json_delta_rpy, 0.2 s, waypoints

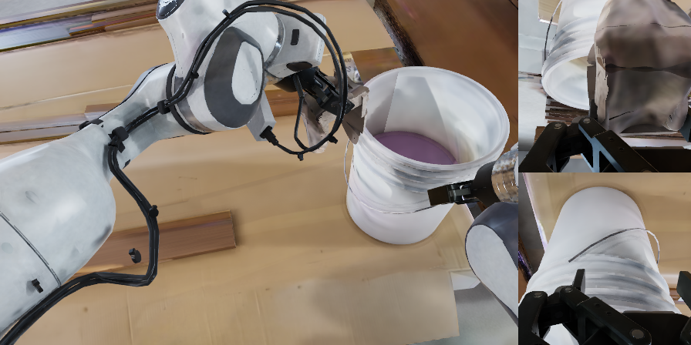R 349 -385 378, 46 0 -89, 0 100 0, 88. L 507 -191 509, 21 -65 -73, 95 30 1, 70. Camera 20 -29 960, 60 -1 -80, -12 -99 -7

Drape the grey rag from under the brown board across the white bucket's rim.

{"right": {"grip": 1.00}, "left": {"position": {"x": -10.7, "y": 2.1, "z": 22.9}, "rotation": {"roll": 0.7, "pitch": 1.1, "yaw": 0.5}, "grip": 0.34}}
